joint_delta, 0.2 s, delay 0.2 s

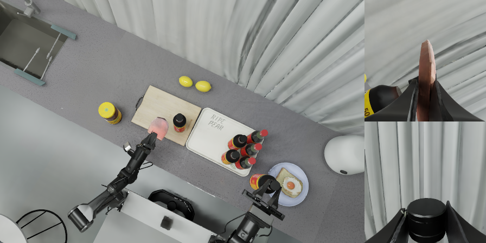R joints 22 80 -128 -40 51 25, 331 -260 548, 98 -14 10, -14 -99 1, 31. L joints -20 60 -36 -26 -36 -41, 346 214 267, 98 -12 17, -21 -43 88, 10. Camera 228 19 1418, 19 9 -98, 43 -90 0

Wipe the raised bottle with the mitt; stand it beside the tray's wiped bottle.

R499499501494485501469 L402537453472487629490
